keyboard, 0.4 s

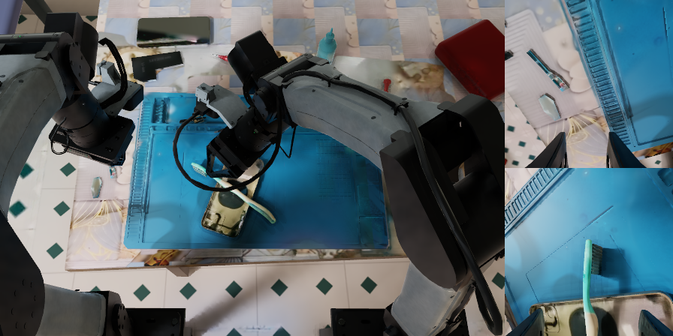R -50 655 272, -53 84 -12, 49 43 76, 61. L -223 616 265, 1 100 -1, 94 -1 -33, 28. Camera 717, 0 93 37, 100 0 0

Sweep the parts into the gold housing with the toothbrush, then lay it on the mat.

R> a1 w1 x1 L> w2 x1
